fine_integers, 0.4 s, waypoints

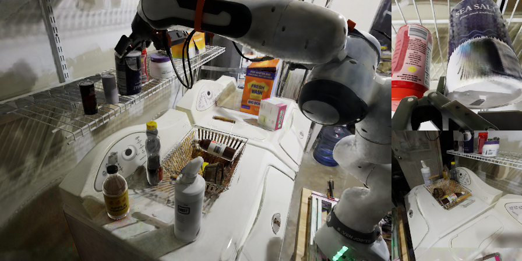R 802 29 425, 63 -1 -78, 1 100 0, 86. Camera 270 648 634, 34 -78 -52, -91 -42 5
80189,2907,42496,85,24591,-40,8620

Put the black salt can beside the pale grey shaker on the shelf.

80852,3348,42793,-75,24406,124,4553
